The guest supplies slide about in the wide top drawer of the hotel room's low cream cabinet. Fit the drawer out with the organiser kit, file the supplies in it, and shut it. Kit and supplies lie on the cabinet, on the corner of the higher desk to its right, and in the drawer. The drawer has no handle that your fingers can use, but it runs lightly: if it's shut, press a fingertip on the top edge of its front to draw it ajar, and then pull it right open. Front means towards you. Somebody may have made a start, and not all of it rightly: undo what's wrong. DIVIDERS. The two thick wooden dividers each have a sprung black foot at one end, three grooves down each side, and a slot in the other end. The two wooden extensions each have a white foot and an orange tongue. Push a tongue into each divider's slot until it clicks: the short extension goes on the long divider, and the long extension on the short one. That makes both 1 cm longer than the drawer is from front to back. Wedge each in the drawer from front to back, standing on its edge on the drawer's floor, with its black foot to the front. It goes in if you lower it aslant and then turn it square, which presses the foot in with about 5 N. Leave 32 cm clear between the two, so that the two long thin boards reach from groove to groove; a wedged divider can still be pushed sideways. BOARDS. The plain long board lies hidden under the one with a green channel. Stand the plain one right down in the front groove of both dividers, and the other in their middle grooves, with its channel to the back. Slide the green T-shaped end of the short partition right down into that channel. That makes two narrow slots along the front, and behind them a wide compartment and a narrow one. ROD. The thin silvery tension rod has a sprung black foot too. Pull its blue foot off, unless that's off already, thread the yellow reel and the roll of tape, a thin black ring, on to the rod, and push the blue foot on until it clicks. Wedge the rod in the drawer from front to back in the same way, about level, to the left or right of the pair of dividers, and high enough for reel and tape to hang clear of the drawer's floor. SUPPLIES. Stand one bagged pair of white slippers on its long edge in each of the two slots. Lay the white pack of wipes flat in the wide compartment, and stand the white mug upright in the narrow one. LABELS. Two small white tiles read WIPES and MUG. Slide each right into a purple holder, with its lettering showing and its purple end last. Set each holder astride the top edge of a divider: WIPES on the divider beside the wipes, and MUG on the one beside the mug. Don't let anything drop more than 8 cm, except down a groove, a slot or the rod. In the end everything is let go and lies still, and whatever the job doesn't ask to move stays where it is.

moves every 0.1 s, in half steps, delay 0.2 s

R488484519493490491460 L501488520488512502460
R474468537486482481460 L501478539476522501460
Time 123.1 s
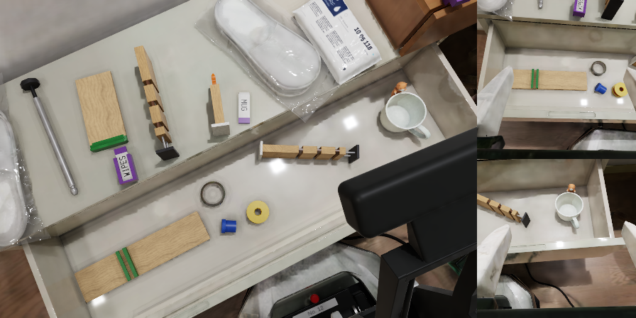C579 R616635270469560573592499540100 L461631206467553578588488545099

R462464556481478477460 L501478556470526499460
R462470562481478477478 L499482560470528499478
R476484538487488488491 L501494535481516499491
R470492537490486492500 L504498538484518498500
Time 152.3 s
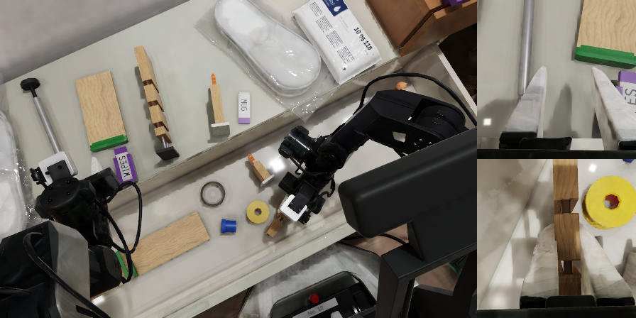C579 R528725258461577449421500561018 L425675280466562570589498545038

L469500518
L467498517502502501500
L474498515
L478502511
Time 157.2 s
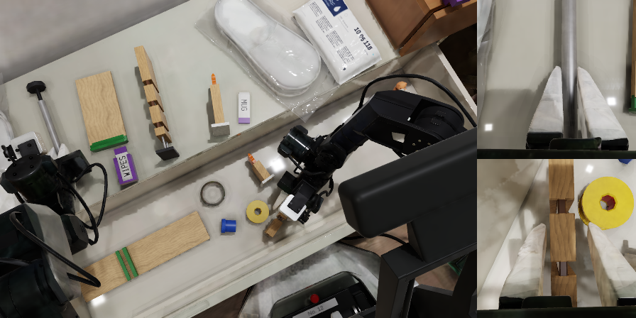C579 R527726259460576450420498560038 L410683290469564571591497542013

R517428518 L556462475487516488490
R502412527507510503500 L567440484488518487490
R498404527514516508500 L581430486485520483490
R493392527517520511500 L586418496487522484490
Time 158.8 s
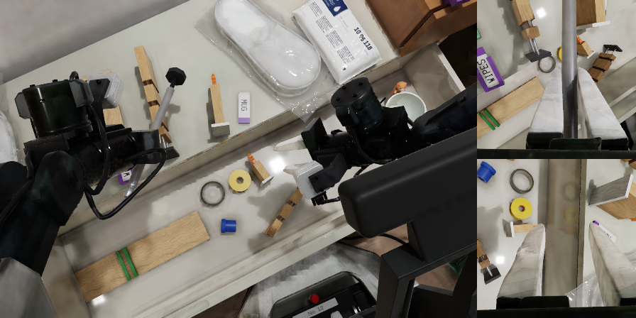C579 R519663281429570505457452576039 L471643285535586536593464497013

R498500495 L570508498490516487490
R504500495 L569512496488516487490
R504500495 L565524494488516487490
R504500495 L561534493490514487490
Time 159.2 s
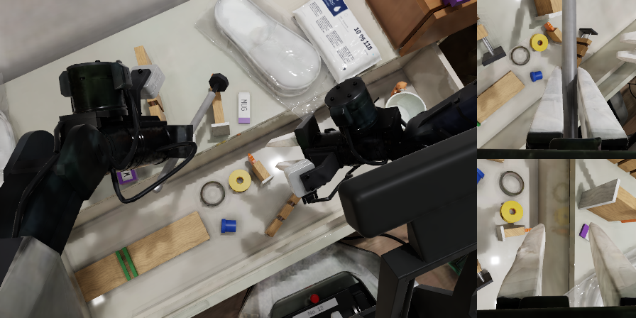C579 R517663282429570506458451576039 L484644284546586524589455490013

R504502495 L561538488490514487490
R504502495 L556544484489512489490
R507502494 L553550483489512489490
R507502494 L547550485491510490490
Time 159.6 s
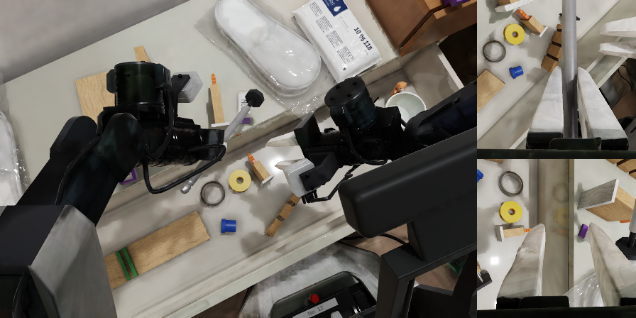C579 R517663282429570506459450576039 L496652282554583513584448485013

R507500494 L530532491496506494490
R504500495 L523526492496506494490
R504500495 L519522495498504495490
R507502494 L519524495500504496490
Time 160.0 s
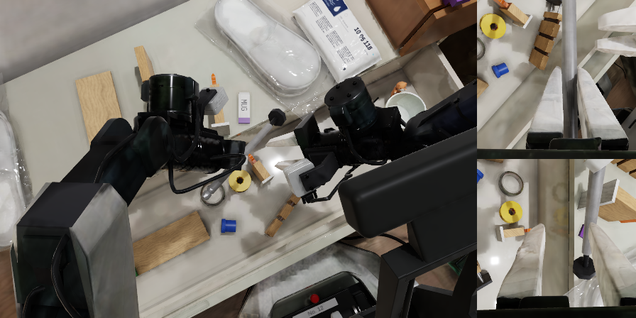C579 R517663282429570506459450576039 L503660279558581506581443484013

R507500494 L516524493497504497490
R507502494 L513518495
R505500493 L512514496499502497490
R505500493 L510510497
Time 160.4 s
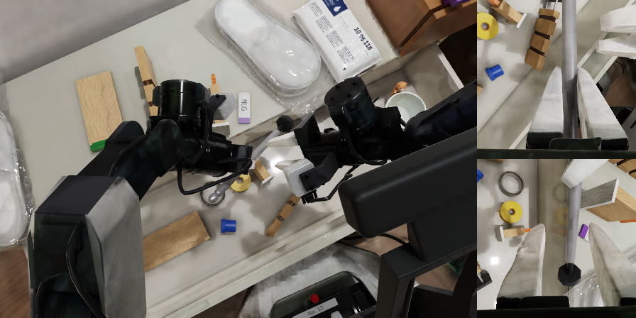C579 R517663282428570506459450576039 L506664278559580503580442483013

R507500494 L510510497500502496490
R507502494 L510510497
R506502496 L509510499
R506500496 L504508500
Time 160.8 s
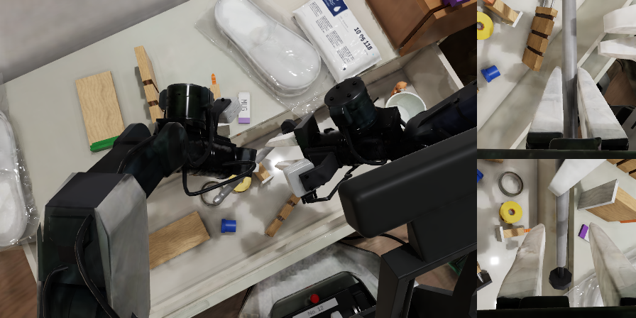C579 R517663282428570507459450576039 L508666277561580502578441482013

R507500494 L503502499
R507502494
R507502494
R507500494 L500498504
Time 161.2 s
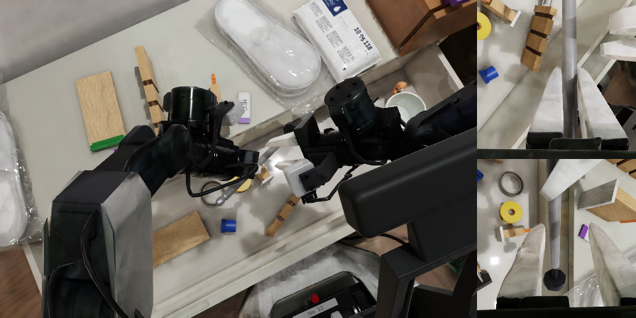C579 R517663282428570507459450576039 L509668276561579501578440482013

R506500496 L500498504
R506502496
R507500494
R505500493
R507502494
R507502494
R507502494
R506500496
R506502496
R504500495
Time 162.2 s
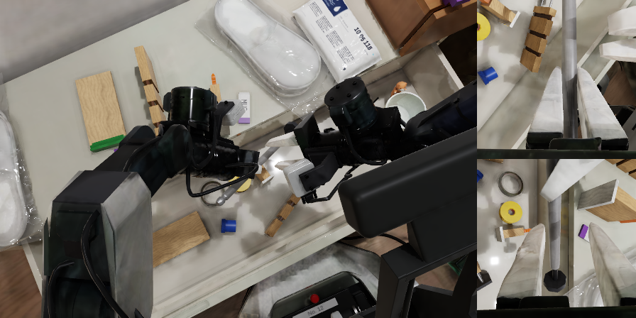C579 R517663282428570506459451577039 L509668277561579501578440482013

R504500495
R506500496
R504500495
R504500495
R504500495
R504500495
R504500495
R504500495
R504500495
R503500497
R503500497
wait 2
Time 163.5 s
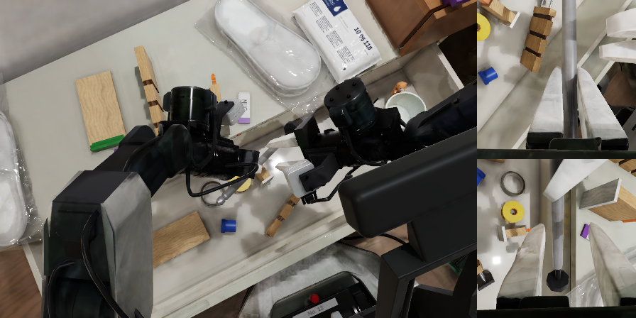C579 R517663281429570506459451577039 L509668277561579501578440482013

hold
R494516498
R491528496497500501500
R489534495
R494522498
R490512503
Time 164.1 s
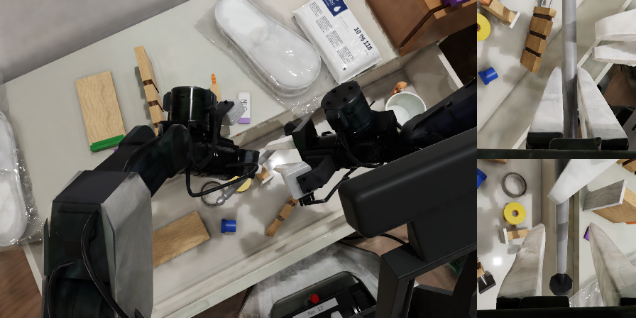C579 R516666280429570505458452577039 L509668277561579501578440482013

R485510505
R485512505
R488514502
R488512502
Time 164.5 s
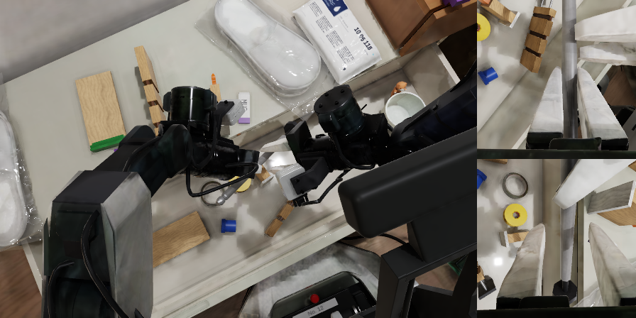C579 R515669280429570505458452577039 L509668277561579501578440482013

R488512504
R488510502
R493506501
R497502503
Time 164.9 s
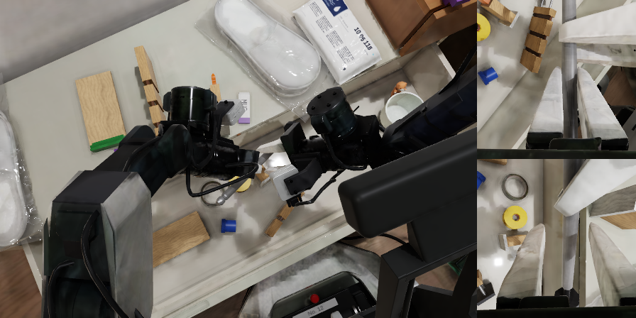C579 R513671280429570505458452577039 L509668277561579501578440482013

R497500503500502500461
R499500502500502500461
R499502502500500500476
R500504500498500499488
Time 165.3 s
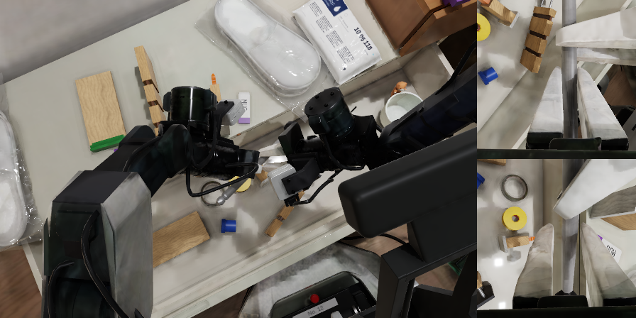C579 R512671281429570506459452578013 L509668276561579501578440482013

R500504500498500499487
R501504498498500499487
R501504498
R501504498
R501504498
R501504498
R501504498
R501504498
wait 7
R525500508494512498490 L500498500498502499520
R548498515491524496490 L500498500498502499520
R556494521493526495490 L479478498500500500514
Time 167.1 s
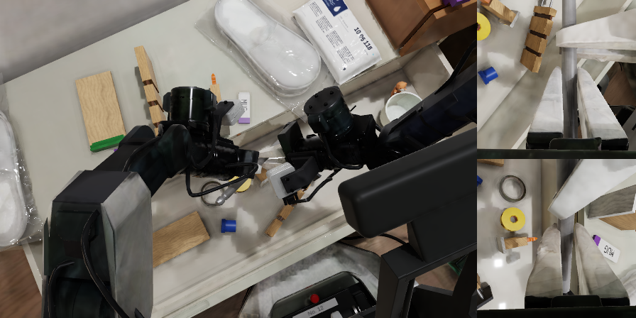C579 R512671281429570506461454579014 L509668277561579501578440482015

R543478526495526502490 L461460490
R529474525498520504490 L457456493
R536480523497520501490 L471506492505500509500
R541480526495524502490 L483558484508502516500
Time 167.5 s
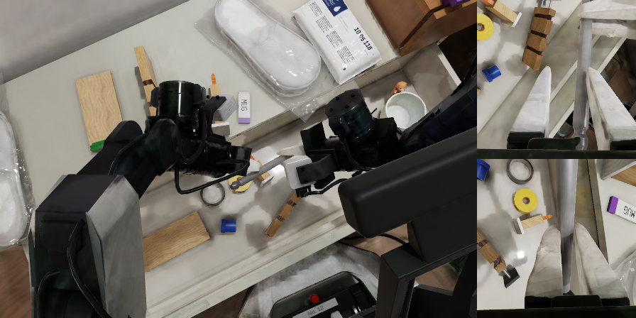C579 R523673283435575512474463589014 L504660278562579504578440480031

R531480524499518502490 L492562477501502513500
R526480521499516502490 L492564473502504512540
R526480521497518503490 L488572478508504516540
R531480524497520501490 L485582472509502519539
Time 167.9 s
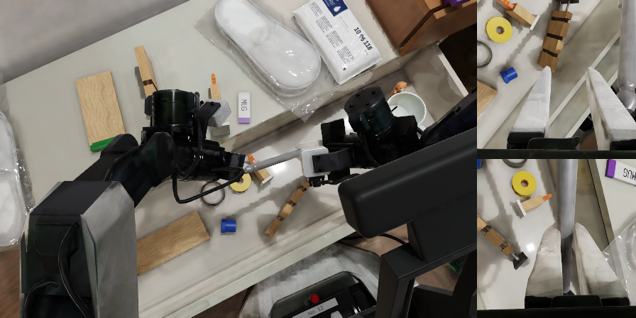C579 R531673286438577516486469594014 L501669278555583510582449474046

R520482521501514503490 L491558475504502512520
R504482512505504504490 L489560469502502512507
R496484509505500504490 L482570475508502516500
R494484510505500504490 L478582469508502518500
